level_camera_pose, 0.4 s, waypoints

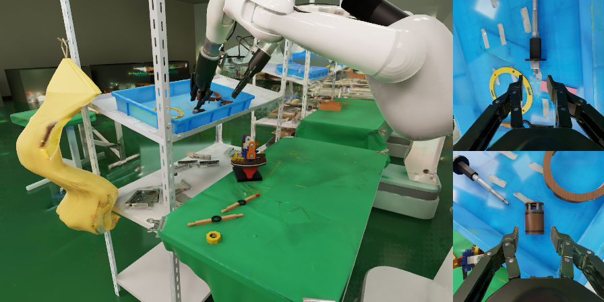R 36 207 1294, -59 81 0, 0 0 100, 51. L -123 203 1092, -29 81 51, 59 57 -56, 38. Camera 551, 0 35 94, 100 0 0
R509552573441581500500500600051 L469551523471581551559557444038

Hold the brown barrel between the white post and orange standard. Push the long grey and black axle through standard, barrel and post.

R502563574441581501500499600046 L466562529472581551559556442032
